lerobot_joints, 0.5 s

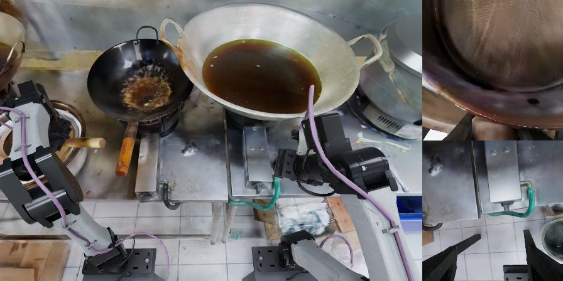R joints 14 54 78 -85 -2 25, 176 -210 300, 46 15 -87, -12 -96 -23, 56. L joints 29 101 89 -62 -9 -48, 330 472 182, 17 28 -94, 97 -22 11, 27. Camera -117 4 856, 56 -3 -83, -2 -100 3
{"right_j1.pos": 13.9, "right_j2.pos": 54.2, "right_j3.pos": 78.4, "right_j4.pos": -85.1, "right_j5.pos": -2.2, "right_j6.pos": 24.8, "right_grip.pos": 62, "left_j1.pos": 28.9, "left_j2.pos": 100.9, "left_j3.pos": 89.4, "left_j4.pos": -61.7, "left_j5.pos": -9.3, "left_j6.pos": -47.9, "left_grip.pos": 31}

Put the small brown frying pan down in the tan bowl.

{"right_j1.pos": 13.9, "right_j2.pos": 54.2, "right_j3.pos": 78.4, "right_j4.pos": -85.1, "right_j5.pos": -2.2, "right_j6.pos": 24.8, "right_grip.pos": 63, "left_j1.pos": 29.4, "left_j2.pos": 104.4, "left_j3.pos": 85.7, "left_j4.pos": -58.1, "left_j5.pos": -14.4, "left_j6.pos": -46.2, "left_grip.pos": 0}
